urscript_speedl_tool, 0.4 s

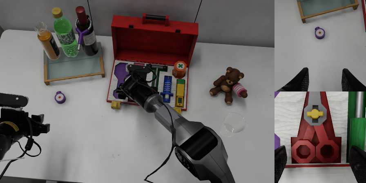R 5 907 415, 4 94 33, 99 0 -13, 77. L -292 728 262, 8 81 58, 99 0 -14, 40. Camera 954, 0 91 42, 100 0 0

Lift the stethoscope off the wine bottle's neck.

speedl(in_tool([0.001, 0.002, -0.008, 0.00, 0.00, 0.00]), a=5) # right
rq_move(55) # right
speedl(in_tool([0.144, -0.008, 0.088, 0.15, 0.26, -0.08]), a=5) # left
rq_move(166) # left
